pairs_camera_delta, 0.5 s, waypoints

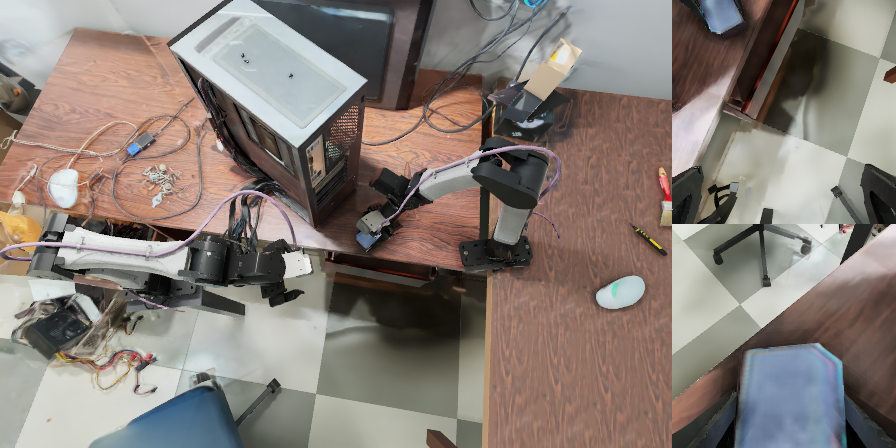R 99 38 992, -52 67 53, -64 -71 28, 53. L -98 120 801, 56 16 81, 23 91 -34, 89. Camera 959, -1 -32 -95

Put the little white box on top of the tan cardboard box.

R: position x=+18 y=-35 z=-61 rotation rx=+0.1 ry=+1.9 rz=+4.4 grip=-41 | L: rotation rx=+0.0 ry=+0.1 rz=+0.0 grip=+1
